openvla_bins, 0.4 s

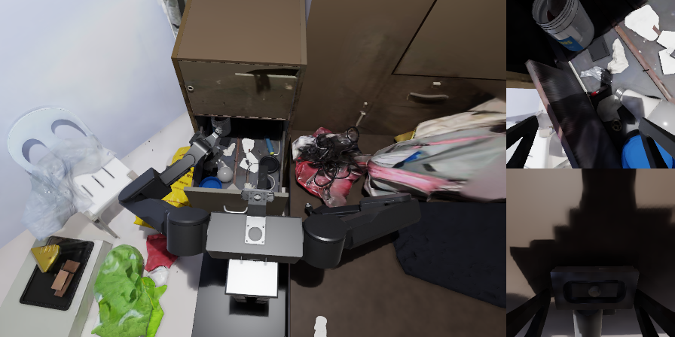R 309 291 1289, 15 61 78, 88 -43 17, 81. L -199 -100 1256, 4 -14 99, 76 65 6, 99. Camera 1278, 1 -46 -89

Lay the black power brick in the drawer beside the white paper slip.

127 111 101 128 128 128 209 128 128 128 128 128 128 252
